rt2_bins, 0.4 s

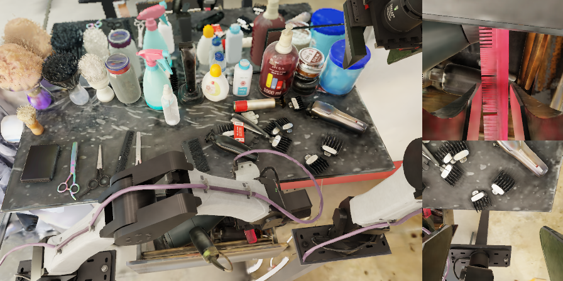R 276 -352 304, 45 2 -90, 2 -100 -1, 87. L 106 -113 -64, 48 7 -88, 13 -99 -1, 28. Camera -127 2 709, 53 -6 -85, -11 -99 0

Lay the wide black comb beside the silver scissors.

0 128 128 128 128 128 128 0 128 128 141 127 127 128 138
